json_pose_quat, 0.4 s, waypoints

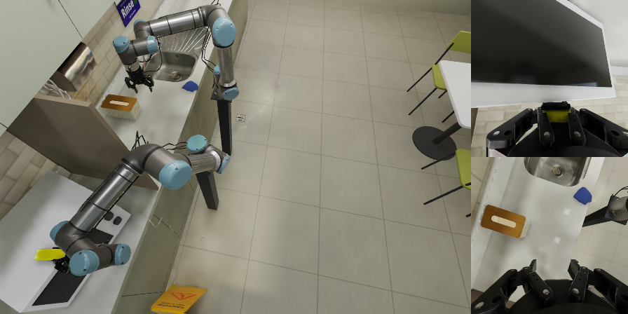R 373 73 309, -1 -1 -100, -95 -32 1, 79. L 378 976 300, 96 18 -20, -19 98 1, 39. Camera -353 928 1293, 10 -47 -87, -98 -21 0
{"right": {"position": [0.373, 0.073, 0.309], "rotation": [0.004, 0.814, -0.581, -0.001], "gripper": 0.079}, "left": {"position": [0.378, 0.976, 0.300], "rotation": [0.628, -0.070, 0.773, 0.061], "gripper": 0.039}}

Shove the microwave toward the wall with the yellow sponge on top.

{"right": {"position": [0.373, 0.073, 0.310]}, "left": {"position": [0.378, 0.976, 0.298], "rotation": [0.625, -0.071, 0.775, 0.061], "gripper": 0.066}}
